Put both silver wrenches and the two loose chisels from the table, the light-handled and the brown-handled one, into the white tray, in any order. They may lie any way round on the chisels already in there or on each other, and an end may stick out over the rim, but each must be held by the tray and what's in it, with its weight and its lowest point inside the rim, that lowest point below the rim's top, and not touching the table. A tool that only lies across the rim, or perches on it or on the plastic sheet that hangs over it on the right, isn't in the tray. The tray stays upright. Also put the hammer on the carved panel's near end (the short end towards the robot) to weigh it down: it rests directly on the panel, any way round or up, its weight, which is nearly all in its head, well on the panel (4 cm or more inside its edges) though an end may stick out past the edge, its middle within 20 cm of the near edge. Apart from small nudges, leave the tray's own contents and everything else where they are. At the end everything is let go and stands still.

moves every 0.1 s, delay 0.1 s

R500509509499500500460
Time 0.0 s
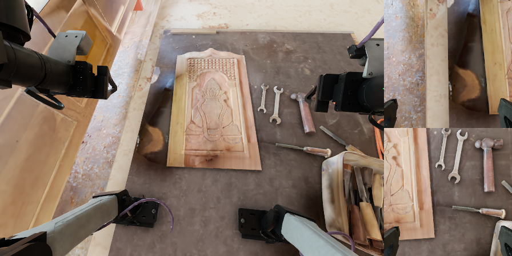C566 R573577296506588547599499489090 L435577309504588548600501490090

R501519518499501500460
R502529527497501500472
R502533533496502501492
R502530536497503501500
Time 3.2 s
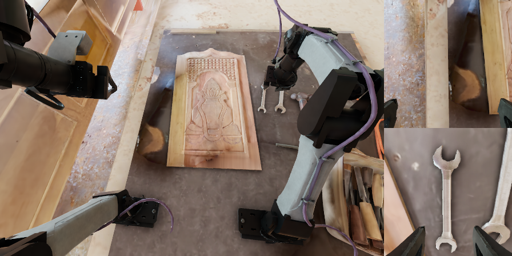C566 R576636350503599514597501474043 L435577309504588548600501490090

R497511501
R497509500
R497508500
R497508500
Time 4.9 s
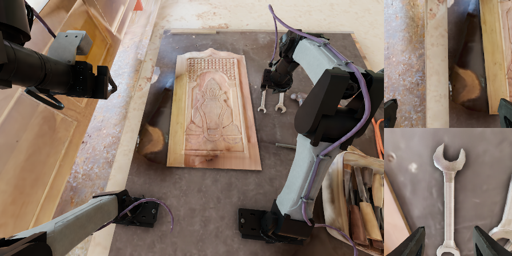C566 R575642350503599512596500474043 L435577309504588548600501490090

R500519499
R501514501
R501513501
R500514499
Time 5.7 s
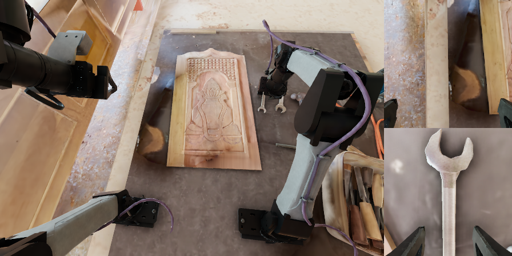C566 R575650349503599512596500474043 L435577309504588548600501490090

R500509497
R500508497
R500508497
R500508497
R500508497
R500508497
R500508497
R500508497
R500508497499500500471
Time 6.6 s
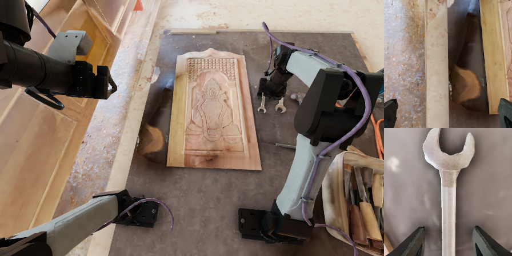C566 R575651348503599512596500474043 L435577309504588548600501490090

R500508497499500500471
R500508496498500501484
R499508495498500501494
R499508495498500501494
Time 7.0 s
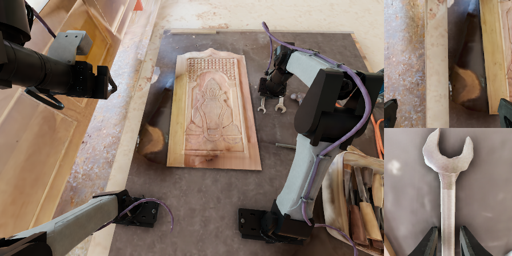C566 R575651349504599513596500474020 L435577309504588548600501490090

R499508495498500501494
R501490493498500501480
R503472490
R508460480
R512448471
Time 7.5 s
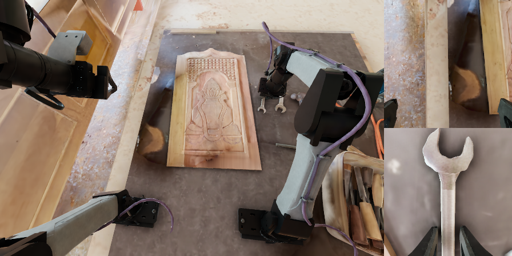C566 R575650348503599511596500474019 L435577309504588548600501490090

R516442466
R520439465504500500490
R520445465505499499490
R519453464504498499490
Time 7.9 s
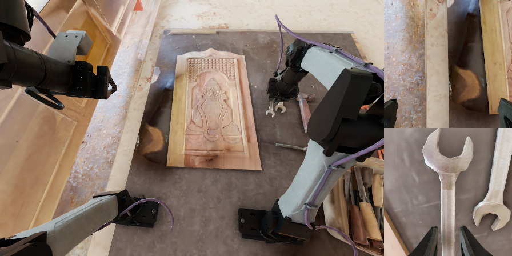C566 R579640338503600508596499472019 L435577309504588548600501490090

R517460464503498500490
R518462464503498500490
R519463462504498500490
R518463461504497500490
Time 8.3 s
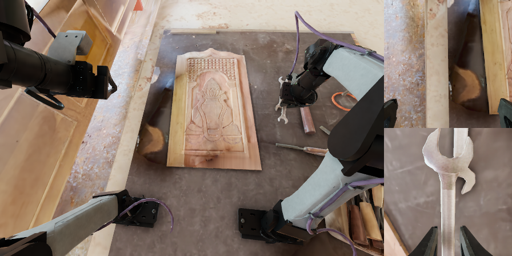C566 R585633326504600508596498471019 L435577309504588548600501490090

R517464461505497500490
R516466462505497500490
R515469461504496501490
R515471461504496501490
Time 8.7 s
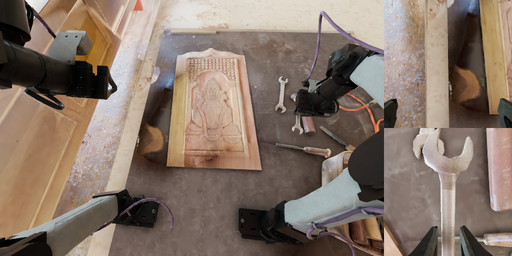C566 R592628314504600508596498471019 L435577309504588548600501490090

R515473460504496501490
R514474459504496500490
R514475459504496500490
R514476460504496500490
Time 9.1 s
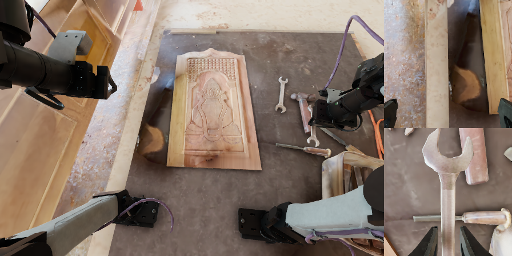C566 R599624301504600508596499470019 L435577309504588548600501490090

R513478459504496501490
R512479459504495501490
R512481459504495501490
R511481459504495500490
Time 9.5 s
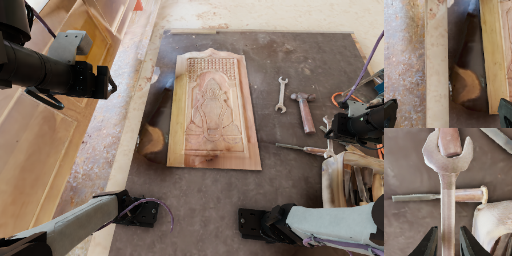C566 R606621288504600509595499470019 L435577309504588548600501490090

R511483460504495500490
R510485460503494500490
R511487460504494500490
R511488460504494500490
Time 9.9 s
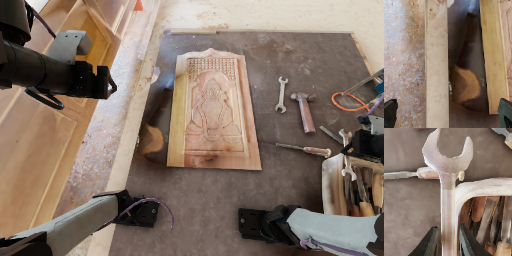C566 R613619274504600509595499469019 L435577309504588548600501490090

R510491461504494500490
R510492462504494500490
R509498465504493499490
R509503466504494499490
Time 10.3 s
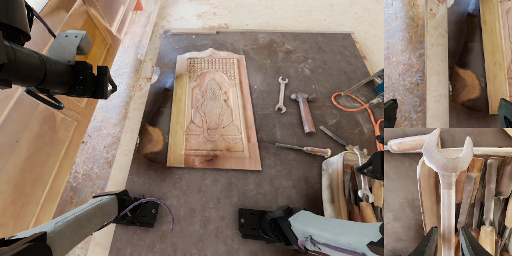C566 R619620261503600509595500469019 L435577309504588548600501490090

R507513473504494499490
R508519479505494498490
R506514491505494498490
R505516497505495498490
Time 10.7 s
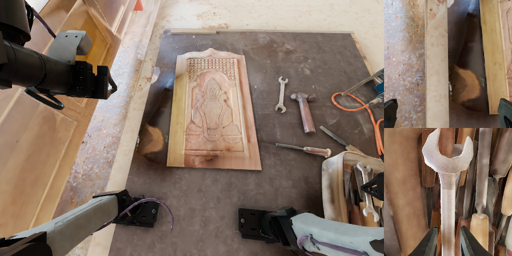C566 R621627250501600509595501470019 L435577309504588548600501490090

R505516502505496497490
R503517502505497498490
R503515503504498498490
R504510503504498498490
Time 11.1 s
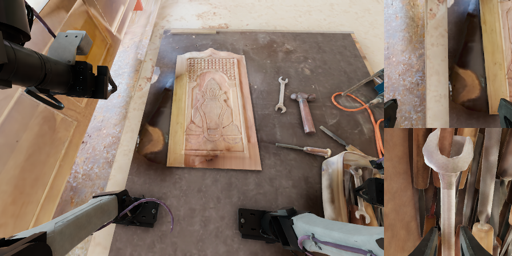C566 R622634249501600509596502473019 L435577309504588548600501490090

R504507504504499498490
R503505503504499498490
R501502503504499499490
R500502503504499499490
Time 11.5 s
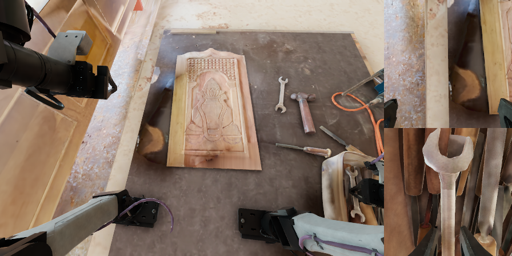C566 R623638249502600510596500473019 L435577309504588548600501490090

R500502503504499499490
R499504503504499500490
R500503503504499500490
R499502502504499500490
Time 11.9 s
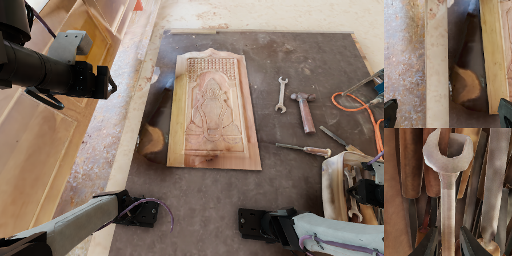C566 R623640249503599510596500474019 L435577309504588548600501490090

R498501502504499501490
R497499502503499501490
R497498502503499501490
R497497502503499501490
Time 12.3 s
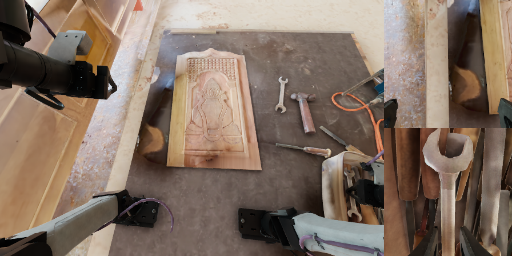C566 R623641249503599510597499474019 L435577309504588548600501490090

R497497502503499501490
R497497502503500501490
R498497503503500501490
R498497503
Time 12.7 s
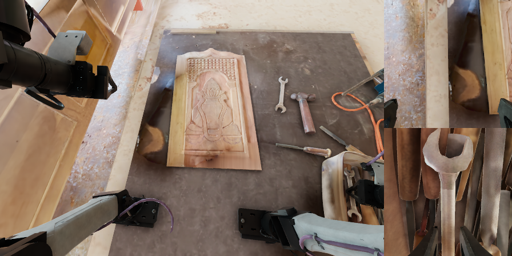C566 R623641249503599511597500474019 L435577309504588548600501490090

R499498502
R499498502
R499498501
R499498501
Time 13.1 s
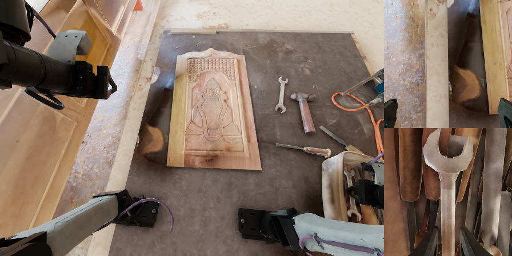C566 R623641249503599512597500474019 L435577309504588548600501490090

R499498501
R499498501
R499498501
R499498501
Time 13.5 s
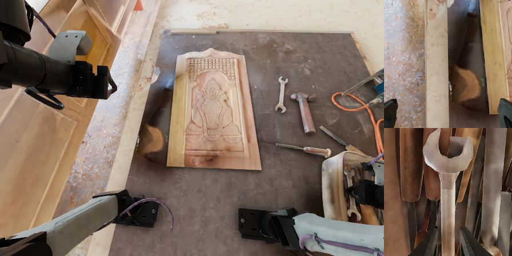C566 R623641249503599513597501474019 L435577309504588548600501490090

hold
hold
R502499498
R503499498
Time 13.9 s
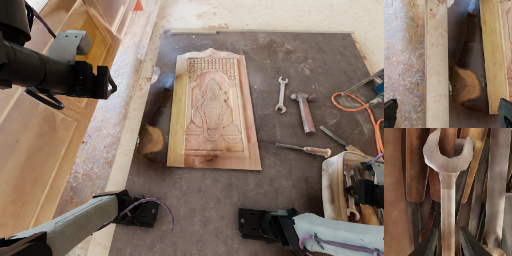C566 R622641250501599514597502475019 L435577309504588548600501490090

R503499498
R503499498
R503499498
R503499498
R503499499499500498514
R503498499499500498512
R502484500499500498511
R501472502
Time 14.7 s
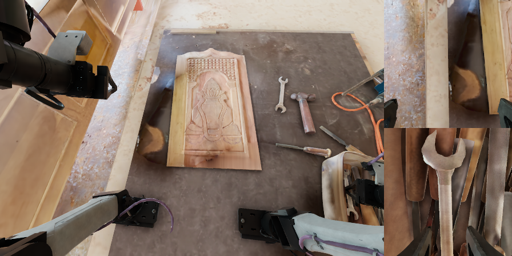C566 R622640250502599514597502474031 L435577309504588548600501490090

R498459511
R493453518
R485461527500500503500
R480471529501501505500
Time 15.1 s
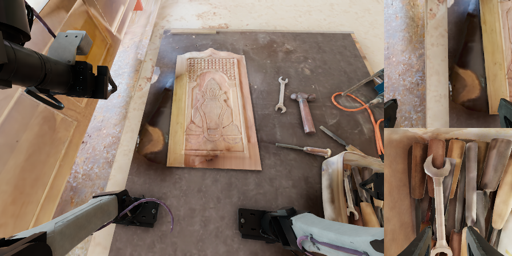C566 R625626254508599515597496474031 L435577309504588548600501490090

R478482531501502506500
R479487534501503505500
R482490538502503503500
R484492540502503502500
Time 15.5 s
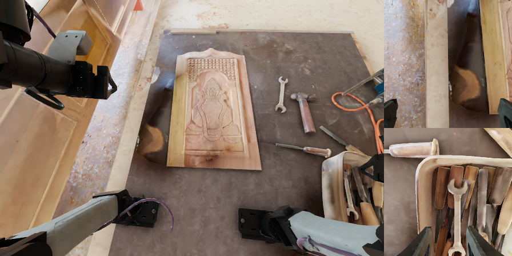C566 R619619264506599516597498475031 L435577309504588548600501490090

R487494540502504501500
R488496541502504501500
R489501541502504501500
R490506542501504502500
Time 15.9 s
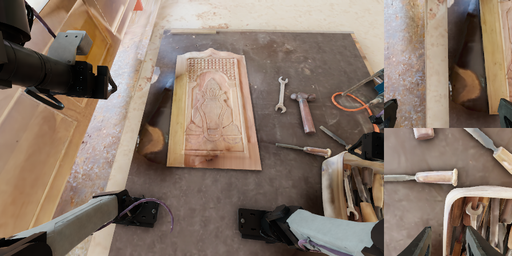C566 R615615276506598519597499475031 L435577309504588548600501490090

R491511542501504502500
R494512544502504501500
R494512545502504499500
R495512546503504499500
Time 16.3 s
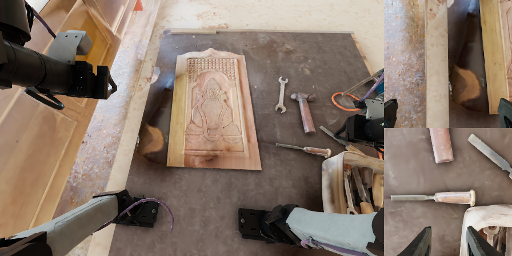C566 R609616289505598520597501474031 L435577309504588548600501490090

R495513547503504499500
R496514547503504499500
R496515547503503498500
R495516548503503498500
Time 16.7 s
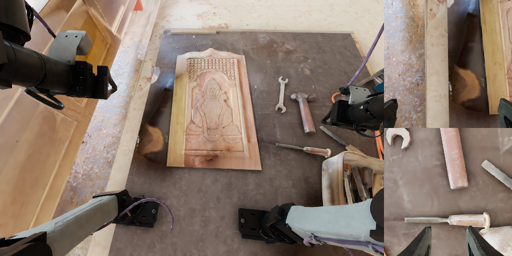C566 R605618302505597523596501473031 L435577309504588548600501490090

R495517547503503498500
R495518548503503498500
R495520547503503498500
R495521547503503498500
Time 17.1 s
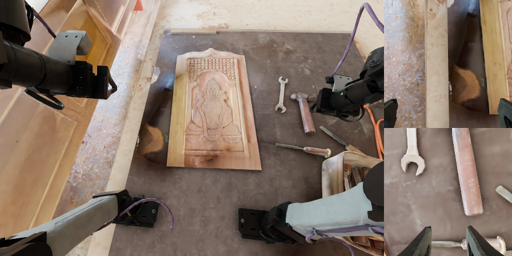C566 R601621315506597525596501472031 L435577309504588548600501490090

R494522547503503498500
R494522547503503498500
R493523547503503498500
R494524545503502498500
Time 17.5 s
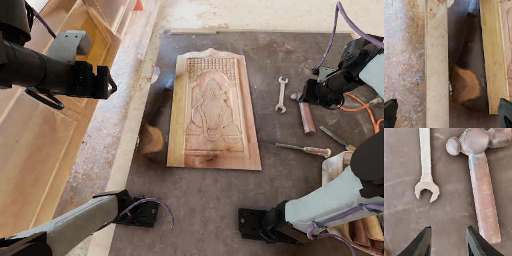C566 R598625328507596527596501470031 L435577309504588548600501490090

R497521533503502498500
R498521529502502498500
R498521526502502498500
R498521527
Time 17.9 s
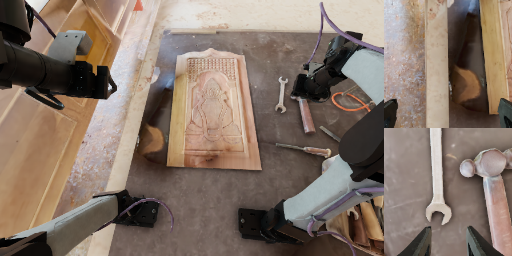C566 R596629336508595529595501469031 L435577309504588548600501490090

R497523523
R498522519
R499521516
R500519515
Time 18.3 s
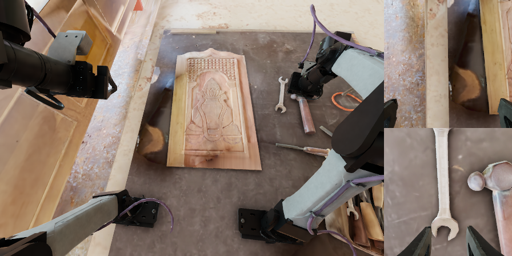C566 R595633342509595530595501468031 L435577309504588548600501490090

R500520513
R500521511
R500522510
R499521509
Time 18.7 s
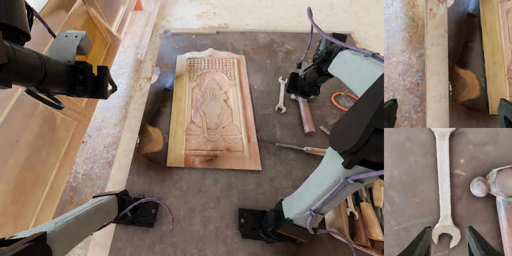C566 R595634343509595530595501468031 L435577309504588548600501490090

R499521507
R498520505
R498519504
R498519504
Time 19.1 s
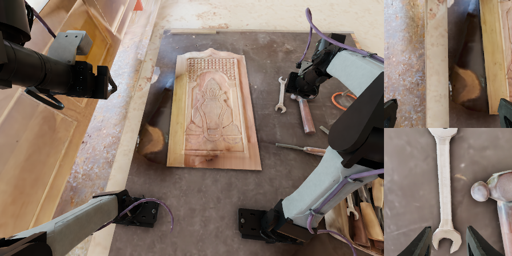C566 R595635344510594531595501468031 L435577309504588548600501490090

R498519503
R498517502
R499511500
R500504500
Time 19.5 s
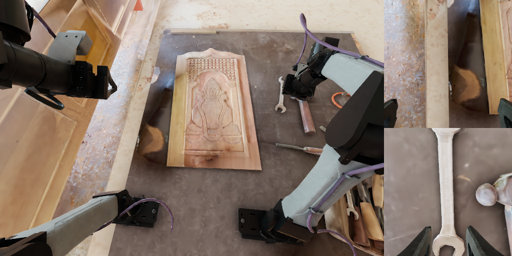C566 R594639345510595530595500468031 L435577309504588548600501490090

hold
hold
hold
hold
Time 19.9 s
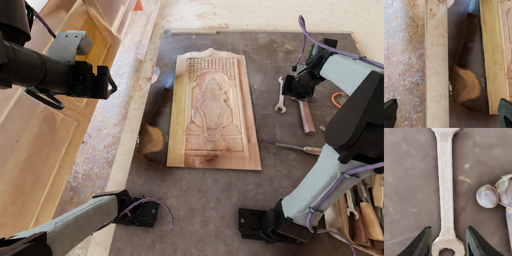C566 R594640346510595530595500468031 L435577309504588548600501490090

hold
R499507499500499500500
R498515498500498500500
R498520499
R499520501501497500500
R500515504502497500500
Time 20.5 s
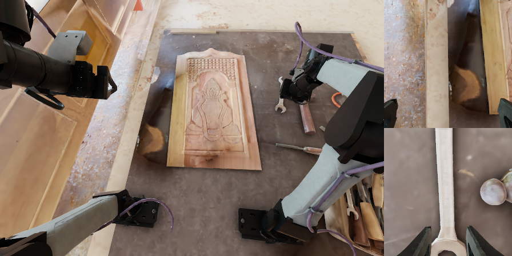C566 R594644344510595529595500468031 L435577309504588548600501490090

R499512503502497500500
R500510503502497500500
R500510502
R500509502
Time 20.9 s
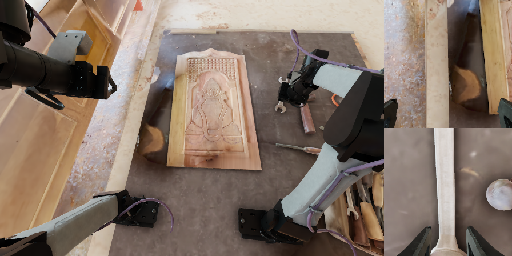C566 R594648344510595530595500469031 L435577309504588548600501490090

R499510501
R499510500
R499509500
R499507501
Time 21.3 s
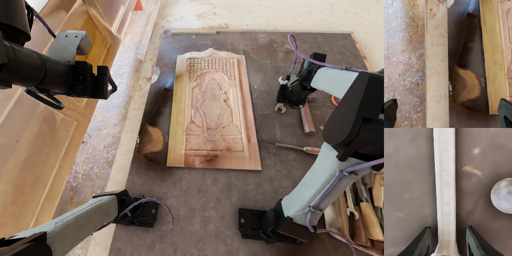C566 R594650344510595531595499469031 L435577309504588548600501490090

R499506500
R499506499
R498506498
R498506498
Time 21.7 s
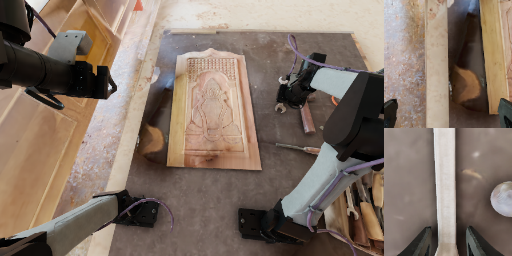C566 R594650344511594532595499470031 L435577309504588548600501490090

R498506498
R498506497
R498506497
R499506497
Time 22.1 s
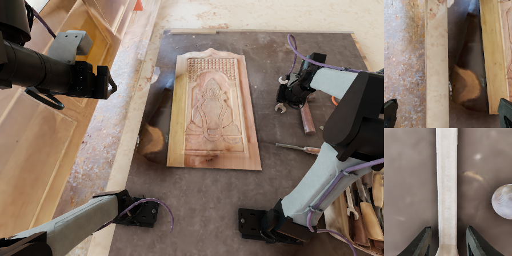C566 R594650345510594532596499471031 L435577309504588548600501490090

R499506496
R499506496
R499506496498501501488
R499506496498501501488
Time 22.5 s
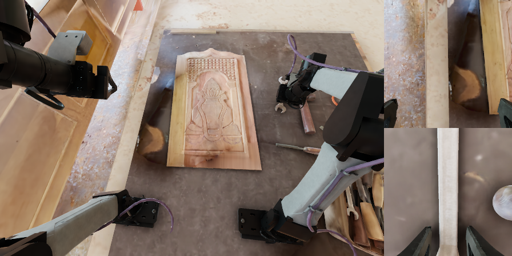C566 R594650345510594533596500472028 L435577309504588548600501490090

R500506495498501501493
R500506495497501501495
R500506495497501501495
R500506495497501501495
R501488496498501501476
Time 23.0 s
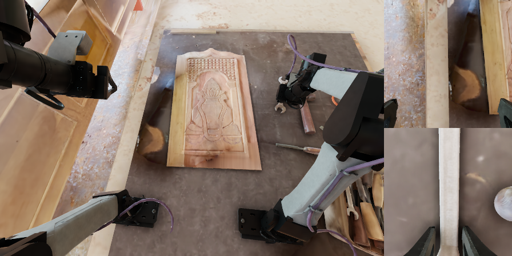C566 R594650345510594533596500472024 L435577309504588548600501490090

R501471497
R503455490
R504440484
R507435477
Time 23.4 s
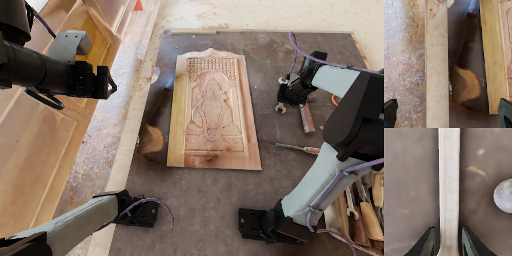C566 R593649343508596529596501472024 L435577309504588548600501490090

R510430473504500498490
R514433471507500497490
R514440468507500496490
R512449466507500497490
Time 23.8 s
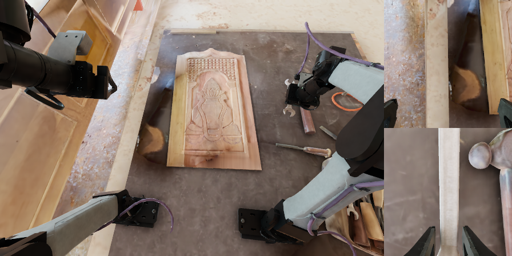C566 R595638332507597525596501471024 L435577309504588548600501490090

R511453466507499497490
R512455467508499497490
R513455468509499496490
R513457468509499496490
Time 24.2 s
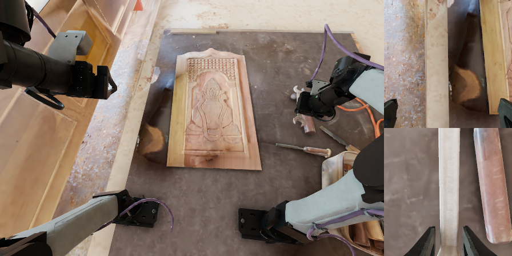C566 R597633319506597524596501471024 L435577309504588548600501490090

R512458467509498496490
R512461467509498496490
R511463467508498496490
R511464466508497496490
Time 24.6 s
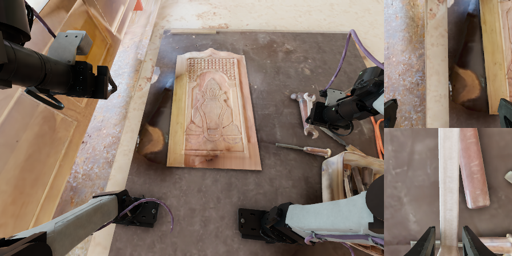C566 R601629306506597525595502470024 L435577309504588548600501490090

R510465466508497495490
R510467465508497495490
R509468464507497495490
R509470464507497496490
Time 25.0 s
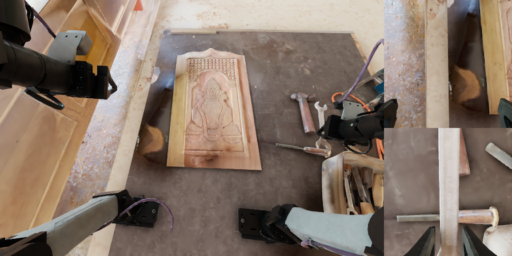C566 R605625292506596526595502470024 L435577309504588548600501490090

R509471464507496496490
R507473464507496496490
R506474464506496496490
R506475464506495496490
